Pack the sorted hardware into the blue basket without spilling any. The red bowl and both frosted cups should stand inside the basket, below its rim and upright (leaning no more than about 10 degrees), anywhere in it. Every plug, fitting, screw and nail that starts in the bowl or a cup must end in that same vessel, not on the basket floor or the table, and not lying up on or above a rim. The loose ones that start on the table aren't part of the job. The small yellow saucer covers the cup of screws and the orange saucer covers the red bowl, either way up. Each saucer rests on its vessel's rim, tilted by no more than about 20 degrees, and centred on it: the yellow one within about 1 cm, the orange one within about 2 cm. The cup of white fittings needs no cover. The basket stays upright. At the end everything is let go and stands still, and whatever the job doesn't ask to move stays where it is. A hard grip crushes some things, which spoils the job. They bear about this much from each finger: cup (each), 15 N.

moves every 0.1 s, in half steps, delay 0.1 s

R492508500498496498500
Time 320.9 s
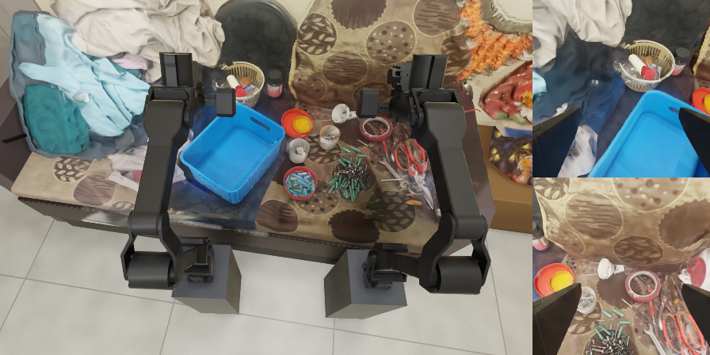C562 R574652384503565576600499497086 L461649385505565576600499494085

R472530503490482494500
R446560506478464491500
R422584501471446487500
R405600490467434485500
R395608479465424488500
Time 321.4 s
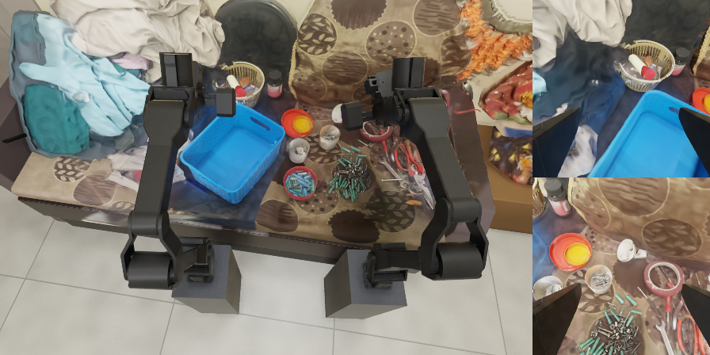C562 R560667383485578561595494531086 L461649385505565576600499494085

R392608465466422492500
R398600452468422495500
R410590446472428497500
R426572447478440501500
R444554454484454503500
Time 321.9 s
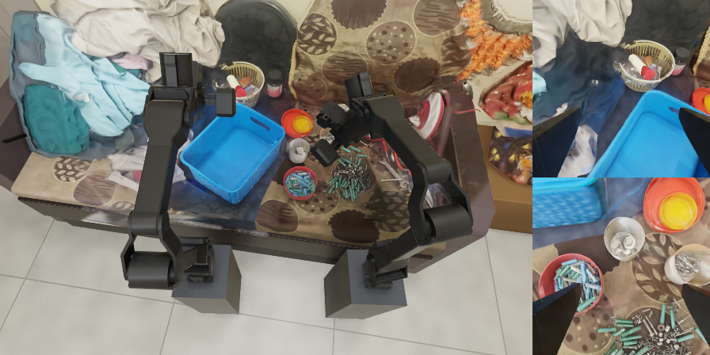C562 R536691371461590520557507582086 L461649385505565576600499494085

R469530471490472502500
R489512488496488500500
hold
hold
hold
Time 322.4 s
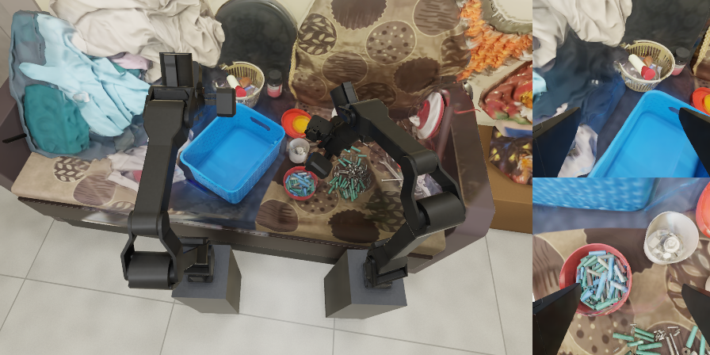C562 R532694367458590510547511588086 L461649385505565576600499494085

hold
R498510500500500500460
R496522500500500500460
R496528500500500500460
R496528500500500500471
R496528502500500500493
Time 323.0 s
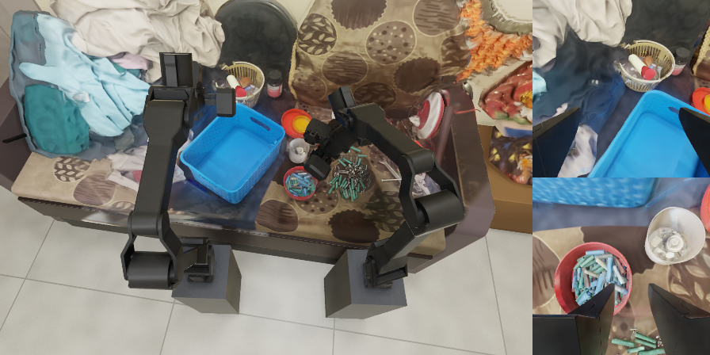C562 R532699367458590511547511588022 L461649385505565576600499494085

R496530500
R496530500
R496528500
R494528500
R494528500
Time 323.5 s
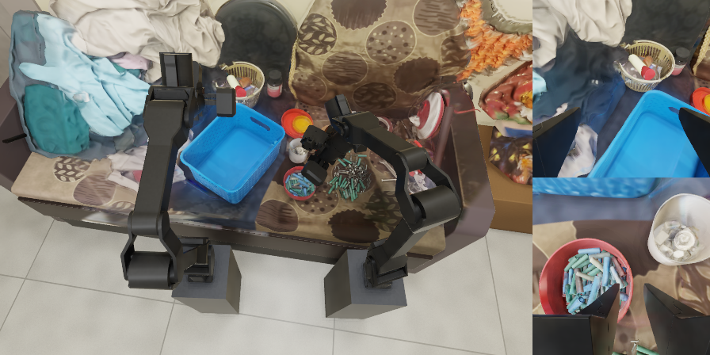C562 R531706367458590511547511588020 L461649385505565576600499494085

R496524500
R498520500
R498512498500500500490
R498508500500500500490
R500504500500500500488
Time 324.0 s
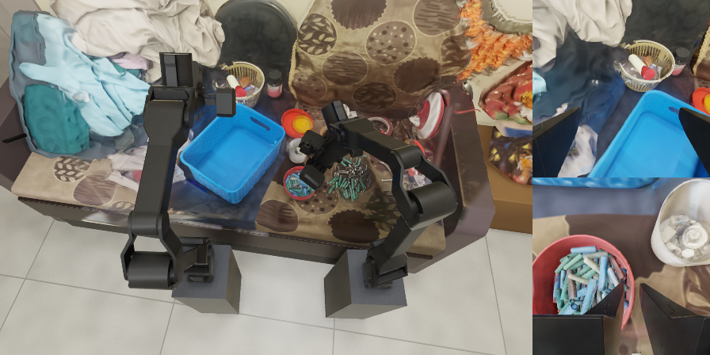C562 R530710367458590511547511588007 L461649385505565576600499494085

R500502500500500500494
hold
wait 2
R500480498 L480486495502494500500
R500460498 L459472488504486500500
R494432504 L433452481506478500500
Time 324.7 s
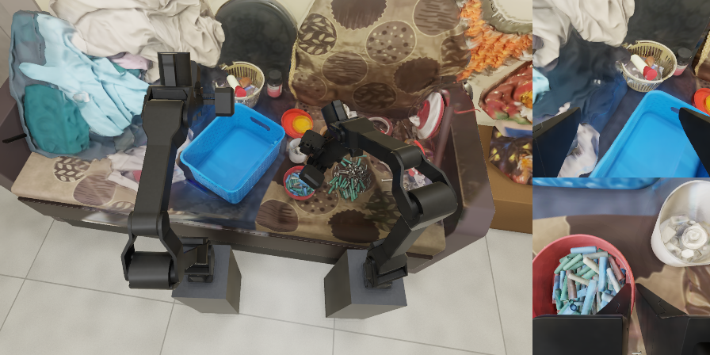C562 R530707367458590510547512588002 L457647384501564577600500499085

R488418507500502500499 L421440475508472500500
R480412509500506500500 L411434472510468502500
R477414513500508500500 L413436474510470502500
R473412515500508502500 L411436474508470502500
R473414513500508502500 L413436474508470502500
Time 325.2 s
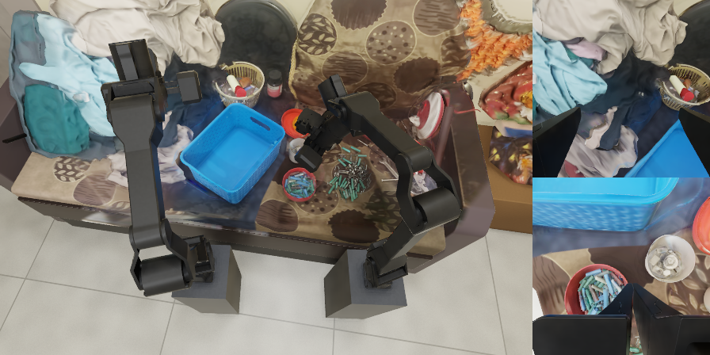C562 R525686370458590512551512585000 L435631378480558579597500524085

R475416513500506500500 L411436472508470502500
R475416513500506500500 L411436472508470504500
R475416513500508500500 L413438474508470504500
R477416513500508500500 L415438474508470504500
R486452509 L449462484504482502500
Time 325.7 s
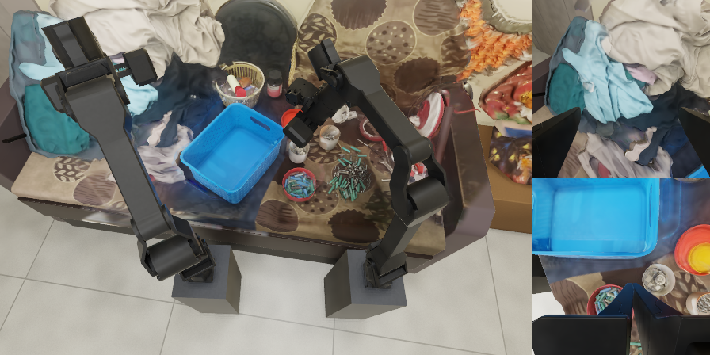C562 R518665374459590515557512582000 L413616372459552575588500548085

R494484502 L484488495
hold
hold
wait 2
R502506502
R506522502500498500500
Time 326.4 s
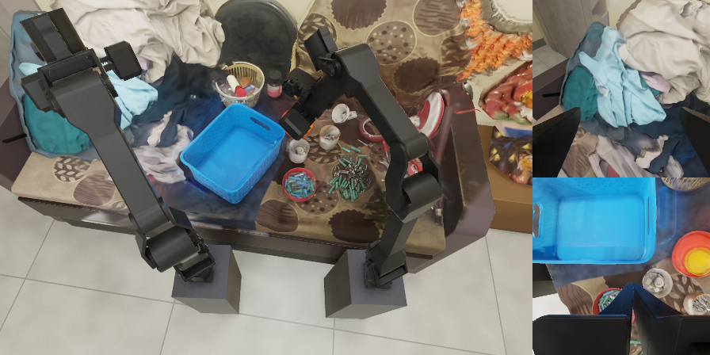C562 R518663374460590515557512581000 L411615371457552574586500551085

R512542503502494500500
R518560501502492500500
R522576497500492498500
R528586491500492498500
R531592485500490500500
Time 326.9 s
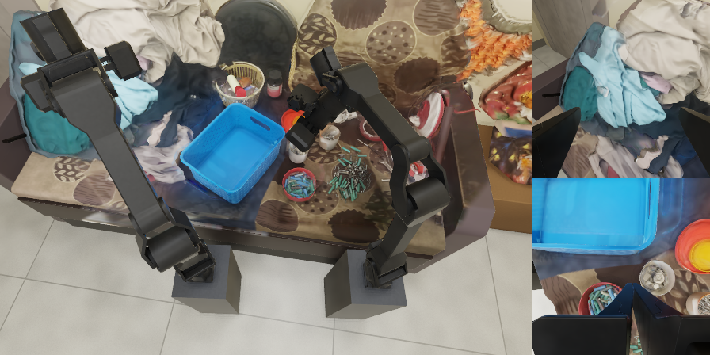C562 R523679373460591513552511584000 L411615371457552574586500551085

R533592477500490500500
R533586473500490500500
R529574473502492500500
R521554475502494502500
R511532483
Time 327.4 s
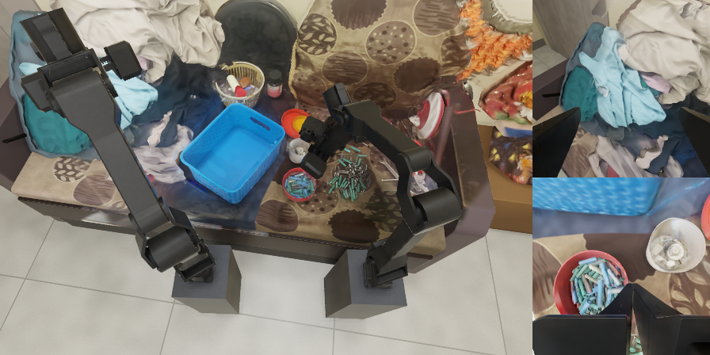C562 R531699366458590510546511588000 L411615371457552574586500551085

R504512494
hold
hold
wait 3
R498510500500500500520
R496522500500500500520
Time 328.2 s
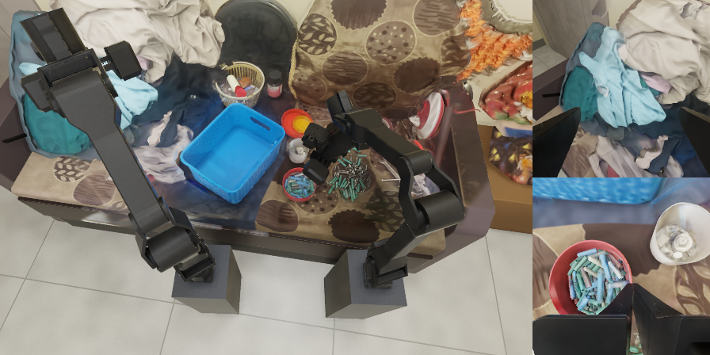C562 R531700366458590510546511588002 L411615371457552574586500551085

R496528500500500500517
R496526500
R496528500
R494528500
R496524500
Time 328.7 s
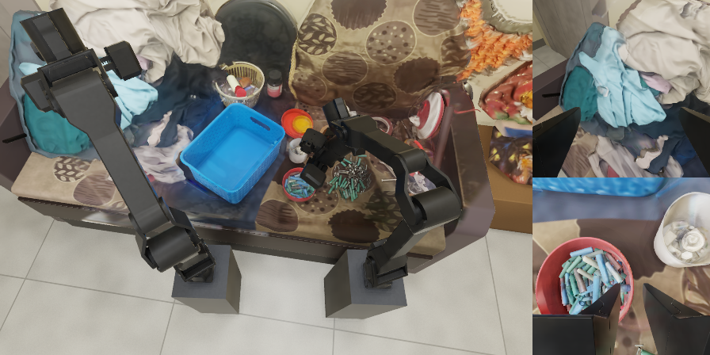C562 R530707366457590511545511589019 L411615371457552574586500551085

R498518500
R498512500498500500492
R498510500498500500492
R500506502500500500486
R502502500500500500494
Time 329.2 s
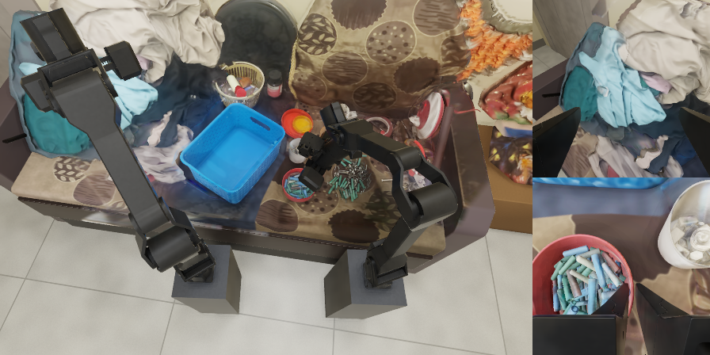C562 R529710366457590510545511589003 L411615371457552574586500551085

hold
hold
hold
R500482500
R500464498
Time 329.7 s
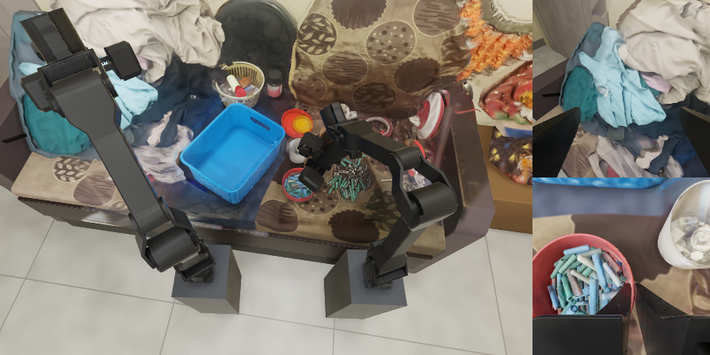C562 R529710365457590510545512589002 L411615371457552574586500551085

R492432504502502500499
R486412511502506500499
R479398517500510500499
R473394523500512500499
R467392525500512502499
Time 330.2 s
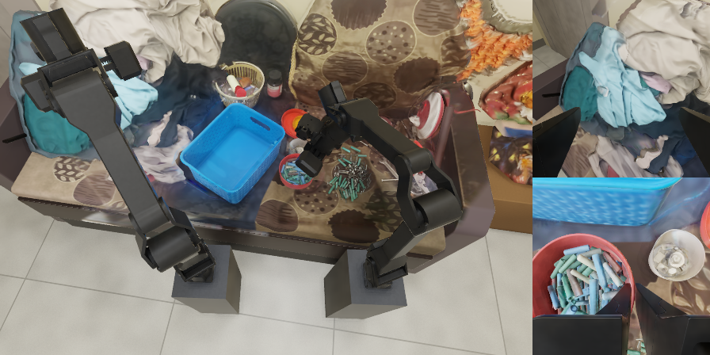C562 R525688369458590512550511586002 L411615371457552574586500551085

R467392525500512502499
R471400523500512500499
R475408521500512500499
R485448513500506500499
R494482504
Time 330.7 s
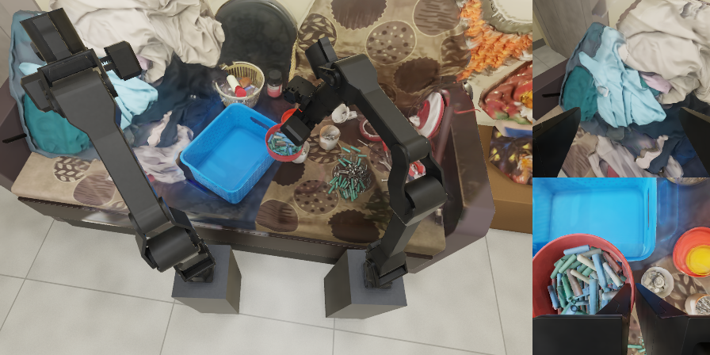C562 R518666375459590516558511581002 L411615371457552574586500551085

hold
hold
hold
R478504507
R417522518
R345546519
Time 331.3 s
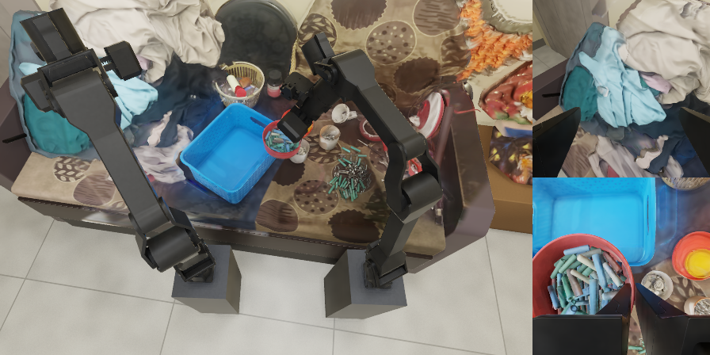C562 R512668376460590516557511581002 L411615371457552574586500551085

R300560505
R307564485498502502499
R365546478
R442520491
R490502502
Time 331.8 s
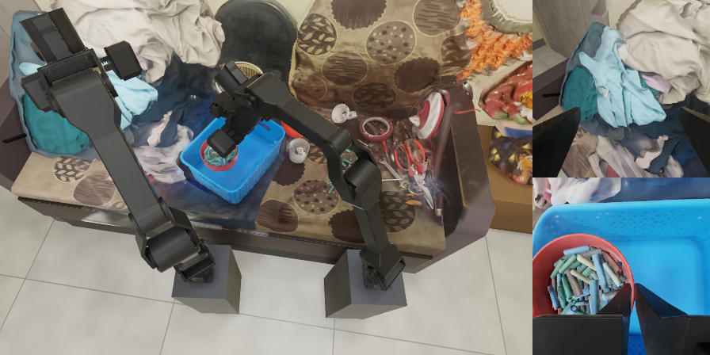C562 R475681374460590516557511581002 L411615371457552574586500551085

R502498504
hold
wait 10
R502512498
R504522496
R504526494
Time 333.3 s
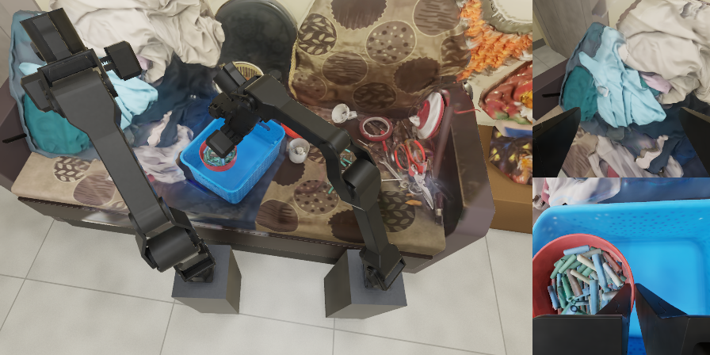C562 R475684374460590516558511581002 L411615371457552574586500551085

R504526494
R506526496
R506526496
R506526496
R506526496
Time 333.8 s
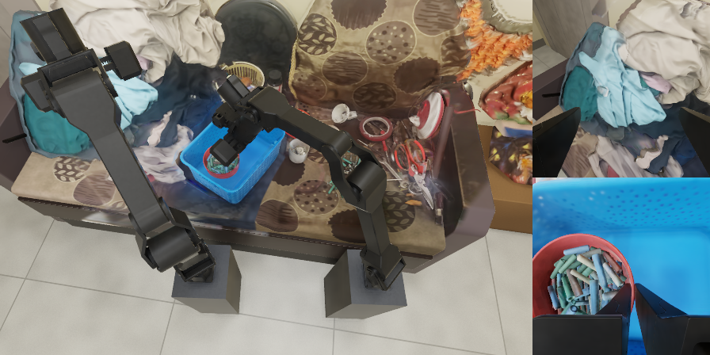C562 R477690372460590516558511581002 L411615371457552574586500551085

R504526496
R504526496
R502528498
R502528500
R502526500
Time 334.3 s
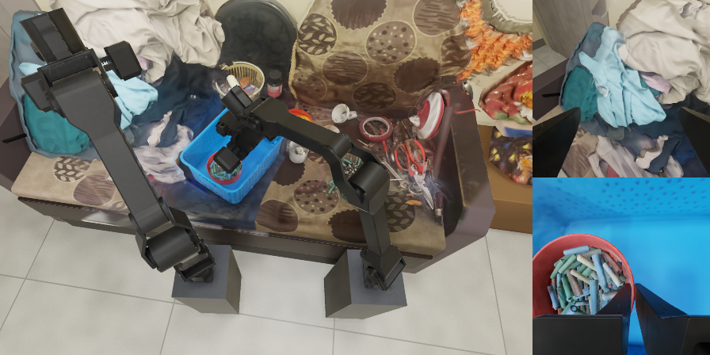C562 R478697371460590516558511581002 L411615371457552574586500551085

R502526502
R500526502
R498528502
R500524500
R500518500
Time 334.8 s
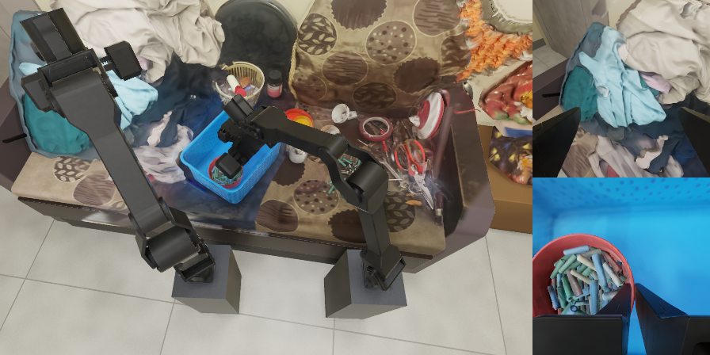C562 R478704371460590516558511581002 L411615371457552574586500551085

R500512500
R498508500
R500504500500500500514
R500502500500500500514
R502502500500500500512
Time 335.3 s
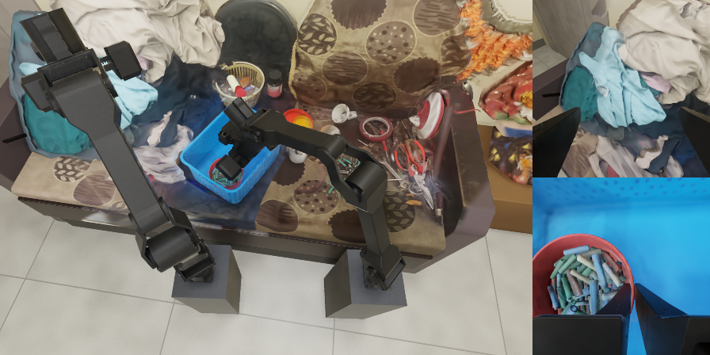C562 R478705371460590516558511581019 L411615371457552574586500551085

hold
hold
hold
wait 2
R500482502
R502464504
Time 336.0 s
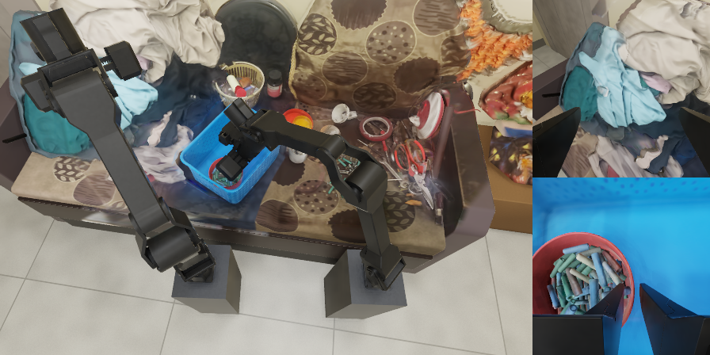C562 R478705371460590516558511581013 L411615371457552574586500551085

R520440507502504500508
R536430508502508498508
R558428509504514494518
R575432511506520492513
R585436512506524492521
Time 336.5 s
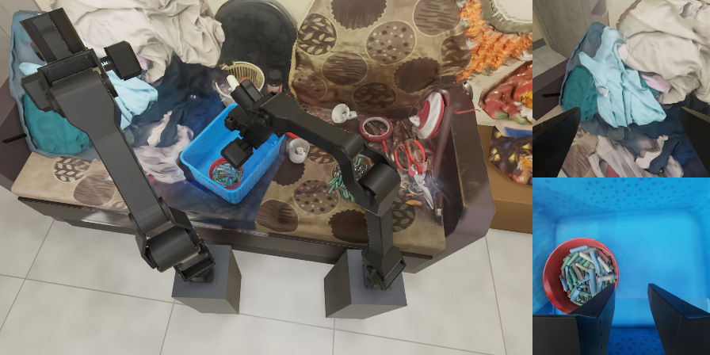C562 R488688374464591522564507576038 L411615371457552574586500551085

R585438512504522492511
R585436512504522490522
R585436510504522490511
R579440511504522490519
R572444509504520492508
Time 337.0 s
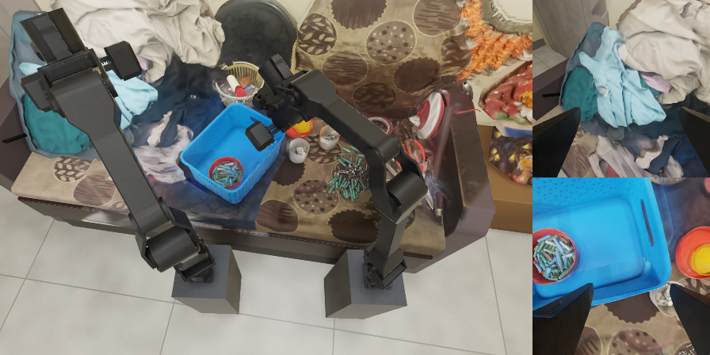C562 R508672377477592530578499563067 L411615371457552574586500551085

R542468506502512496506
R514488501
hold
hold
hold
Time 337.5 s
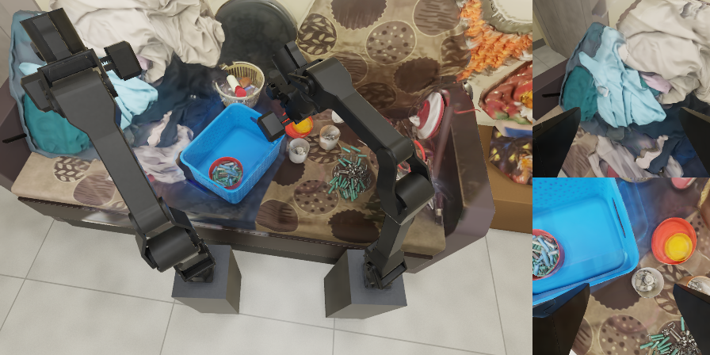C562 R514668378480592532581497558072 L411615371457552574586500551085

hold
R517520517500510496500
R561568557499536486500
R616622591499562476500
R654652591499576468500
R655640565501570470500
R614592533501548480500
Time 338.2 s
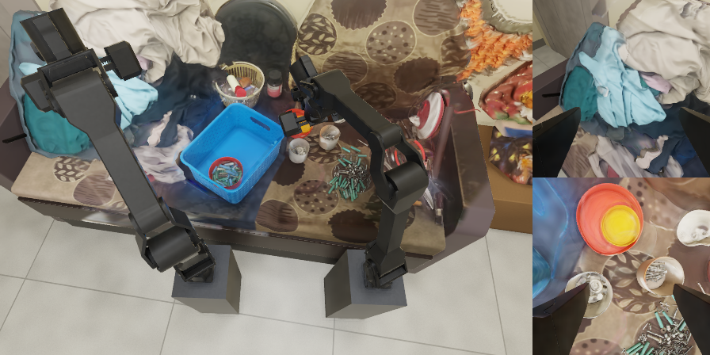C562 R542695394516593534597478515072 L411615371457552574586500551085

R549538512502520492500
R508506502
hold
hold
hold
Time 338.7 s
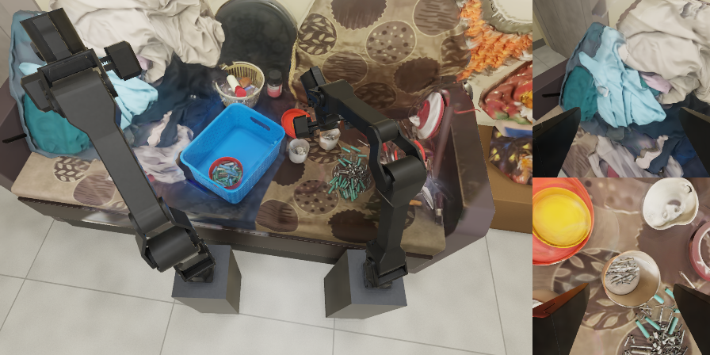C562 R547700395522592533597475507072 L411615371457552574586500551085

hold
R504508504
R504520508
R506526508
R506528506
R508526506
R506524508500498498500
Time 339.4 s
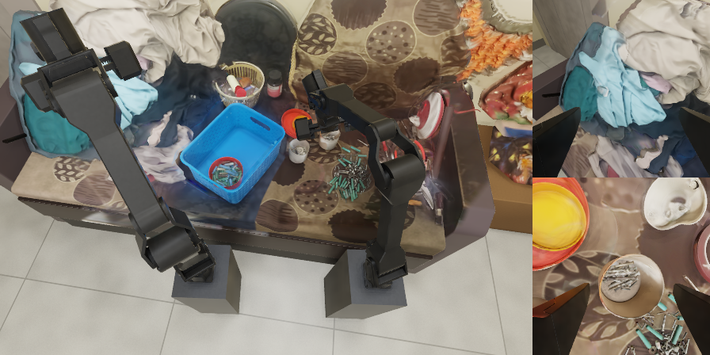C562 R549705397522592533597475507072 L411615371457552574586500551085

R504522506
R504518504
R504512502
R502508502
R500504500500500500491
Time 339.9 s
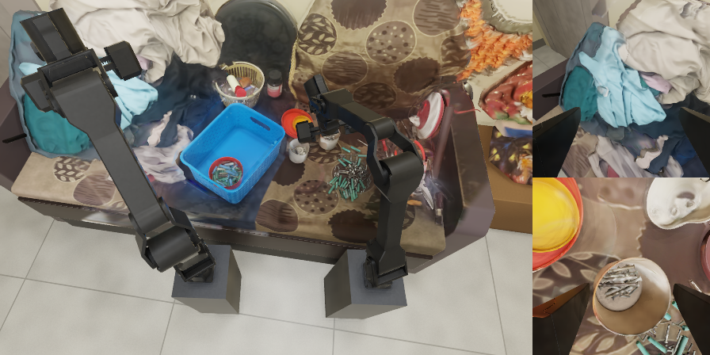C562 R550709398522592533596474507072 L411615371457552574586500551085

R500502500500500500491
hold
hold
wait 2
R500482500
R500464500
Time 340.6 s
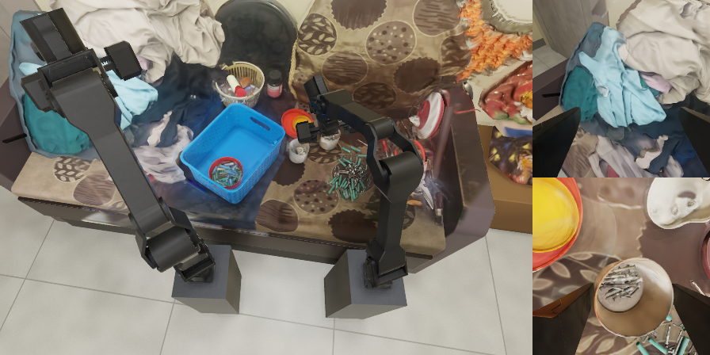C562 R550709398522592533596474507065 L411615371457552574586500551085

R494436492500496500500
R487418485500494500500
R473404475500488500500
R465402470500484502500
R460400466500480502500
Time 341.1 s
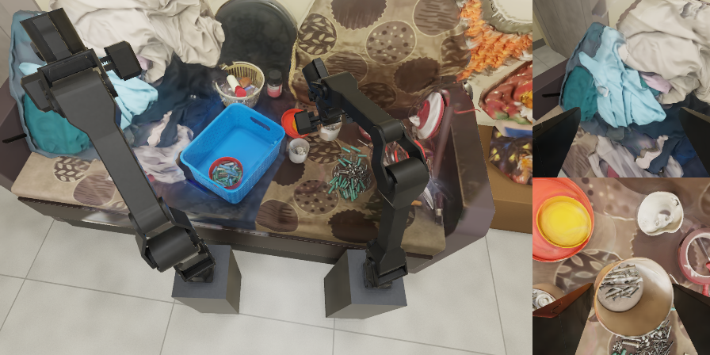C562 R545689394519592534596474515065 L411615371457552574586500551085

R462400464502480500500
R464408466502482500500
R467414469500484500500
R481450483500492500500
R496484492
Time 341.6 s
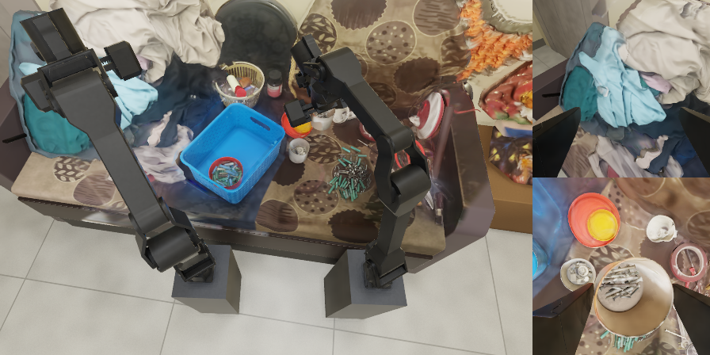C562 R537669387514592537593475527065 L411615371457552574586500551085

R500502500
hold
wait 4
R474502503500488500500
R406512508500462500500
R330522506500434500500
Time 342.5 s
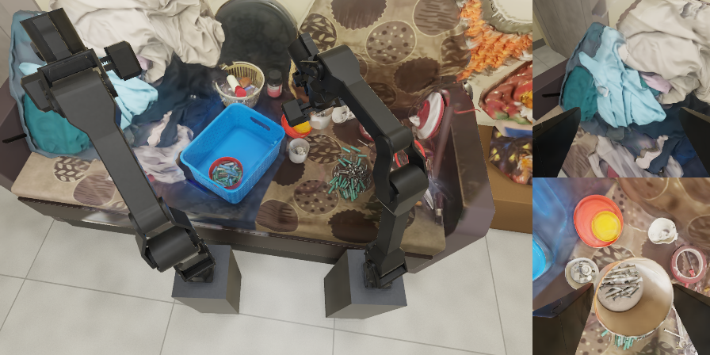C562 R531669388511592538590474536065 L411615371457552574586500551085

R287532487500418500500
R296534469502422498500
R361524470504446500500
R439510485502476500500
R490502500
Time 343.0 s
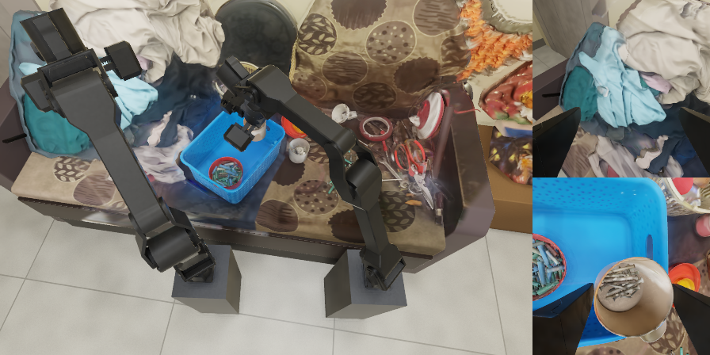C562 R491676383490592538558474577065 L411615371457552574586500551085

hold
hold
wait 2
R500510500
R498522498
R498530498
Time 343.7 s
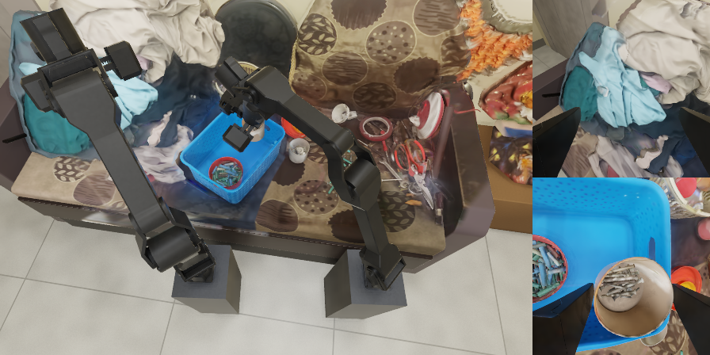C562 R491679383491592538559474577065 L411615371457552574586500551085

R498528498
R498526498
R498526498
R498528498
R498526498
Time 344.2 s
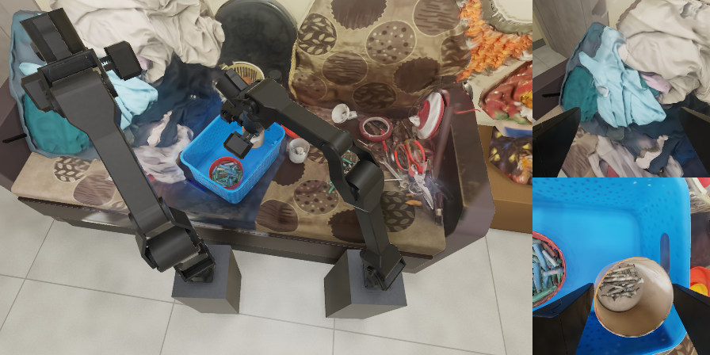C562 R491686383491592538559474577065 L411615371457552574586500551085

R498528498
R498528498
R498526498
R496526498
R496528498
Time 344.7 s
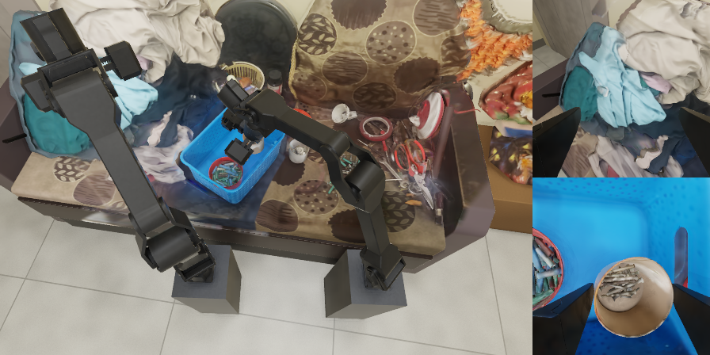C562 R491693382491592538559474577065 L411615371457552574586500551085

R498528498
R500528498
R500528500
R500530500
R498530500
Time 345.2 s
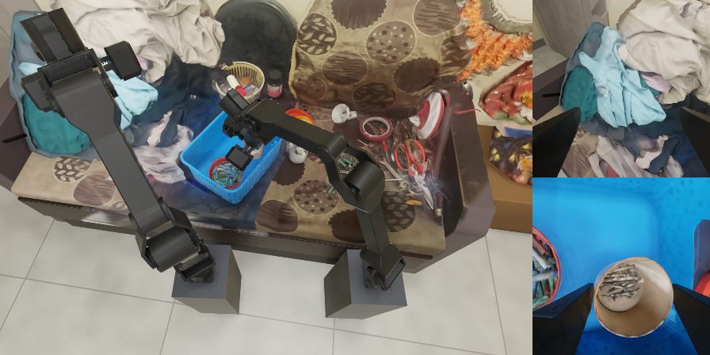C562 R491700382491592538559474577065 L411615371457552574586500551085

R500524500
R500518500
R500512500
R498508500
R498504500500500500507
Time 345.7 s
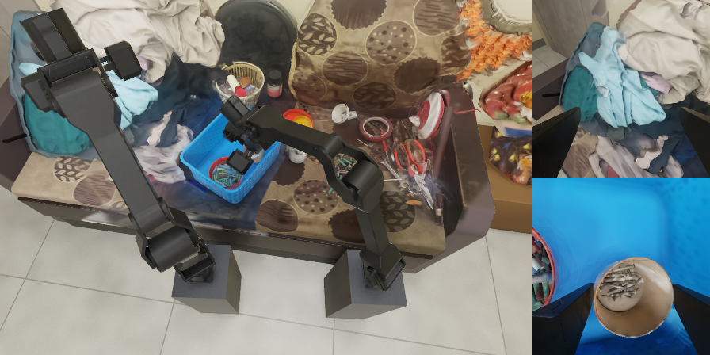C562 R491704382491592538559474577065 L411615371457552574586500551085

R500502498500500500507
R500500498500500500505
hold
hold
hold
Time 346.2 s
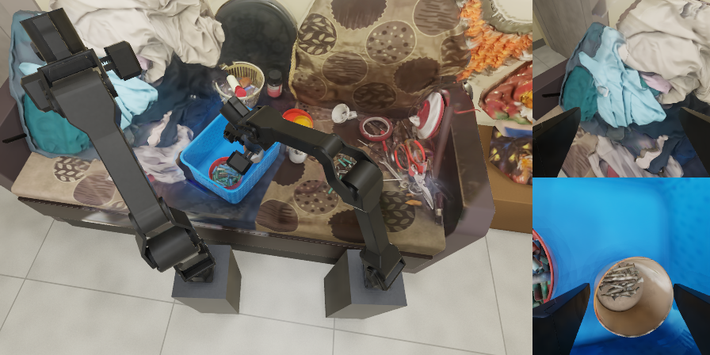C562 R491704382491592538559474577071 L411615371457552574586500551085

R498482496
R496464492
R507442482498500506500
R523428477499502512500
R551428472497502520500
R571432469495502526500
